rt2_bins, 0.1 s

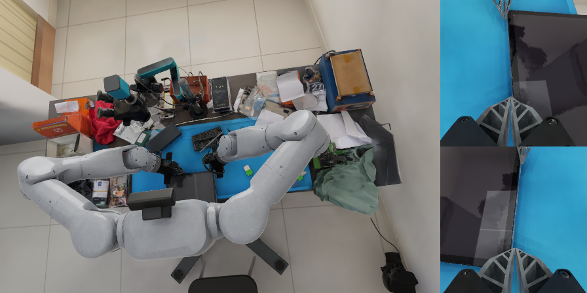R 219 -55 21, -14 53 -84, 99 7 -12, 0. L 220 76 20, -15 -52 -84, -99 9 12, 0. Camera 15 -232 1143, 26 10 -96, -11 -98 -14

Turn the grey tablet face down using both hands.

0 126 128 128 133 122 136 255 125 130 129 122 123 120 255
